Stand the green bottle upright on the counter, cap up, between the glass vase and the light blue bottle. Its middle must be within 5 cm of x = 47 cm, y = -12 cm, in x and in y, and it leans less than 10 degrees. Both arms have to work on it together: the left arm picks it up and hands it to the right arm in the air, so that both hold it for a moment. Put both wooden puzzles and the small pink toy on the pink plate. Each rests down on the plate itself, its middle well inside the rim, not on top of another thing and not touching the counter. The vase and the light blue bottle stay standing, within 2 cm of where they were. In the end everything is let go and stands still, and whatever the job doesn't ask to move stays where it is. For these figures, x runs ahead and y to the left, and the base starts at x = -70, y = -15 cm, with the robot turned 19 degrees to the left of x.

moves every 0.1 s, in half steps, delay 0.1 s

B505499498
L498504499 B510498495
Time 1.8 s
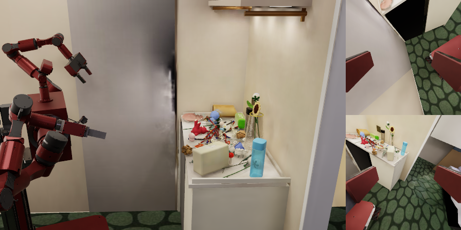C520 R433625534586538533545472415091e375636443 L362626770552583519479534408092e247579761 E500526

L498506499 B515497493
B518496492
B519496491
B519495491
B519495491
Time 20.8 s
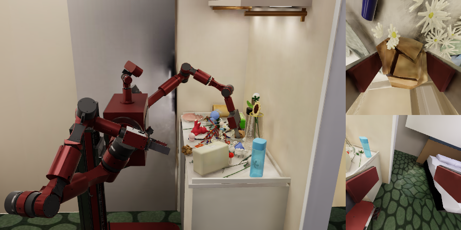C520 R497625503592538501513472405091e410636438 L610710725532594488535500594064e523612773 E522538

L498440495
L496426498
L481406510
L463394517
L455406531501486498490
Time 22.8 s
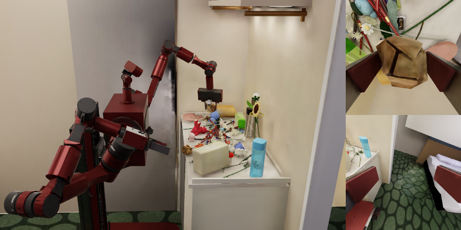C520 R496625503592538501513472405091e410636438 L565682777508594533402501521064e494576773 E522538

L452506565500436500490
L450506564500436500490
L451506562500436500490
L451506562499436502490
L451506562499436502490
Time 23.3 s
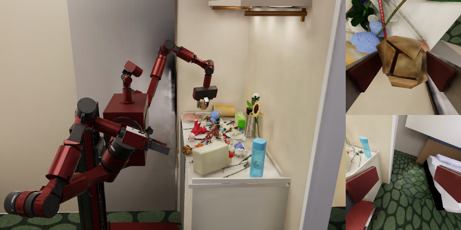C520 R496625503592538501513472405091e410636438 L552683795486594531409500460064e493576775 E522538

L451506562500436500490
L451516562500440500490
L450528560500444500490
L453562548499462502490
L456592539499480502490
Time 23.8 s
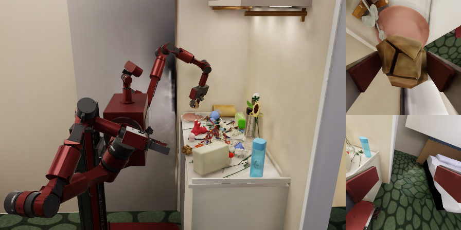C520 R496625503592538501513472405091e410636438 L540690811473594520441501419064e493581782 E522538

L466586525500490500490
L477570514
L485548509
L491530505
L495514502500500500514
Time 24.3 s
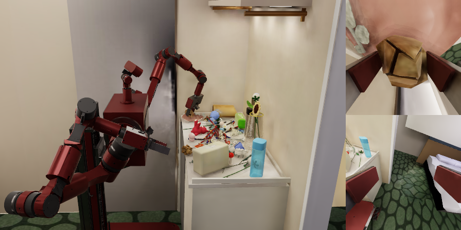C520 R496625503592538501513472405091e410636438 L534707815472594519445501416064e495587788 E522538

L497504501500500500512
L500500500500500500505
hold
hold
hold
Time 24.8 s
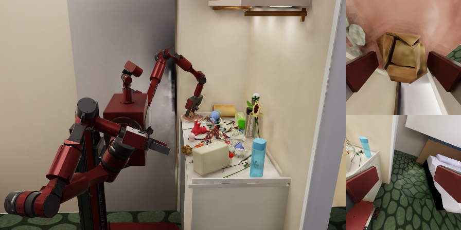C520 R496625503592538501513472405091e410636438 L533707815472594519445500416076e495588788 E522538

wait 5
L508478497
L515456491
L523428481
L529406475
L524414451500504500513
L516430429500506500513
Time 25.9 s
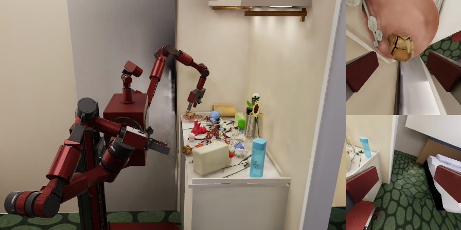C520 R496625503592538501513472405091e410636438 L537691810471594519445500417081e493581782 E522538

L504456405500508500500
L493478385500510500500
L490486380500510500500
L491488378500510500500
L489490377500510500500
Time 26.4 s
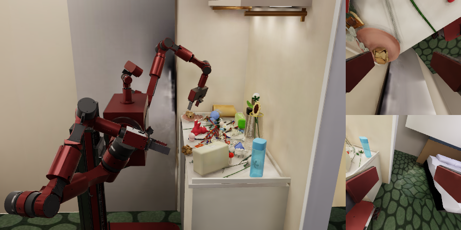C520 R497625503592538501513472405091e410636438 L537682781472594521439499421089e492570768 E522538

L489490379500510500500
L489492379500512500500
L489496377501512498500
L489498377501510498500
L489498377500510500500
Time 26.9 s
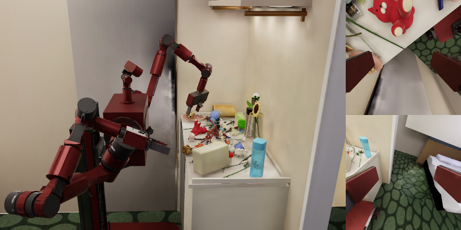C520 R497625503592538501513472405091e410636438 L534680747476594523431500427089e492563749 E522538

L489502377499510502500e506484384
L489504377500512500500e502486373
L489504377503510499500
L489508379502510501500
L489510379500512500500
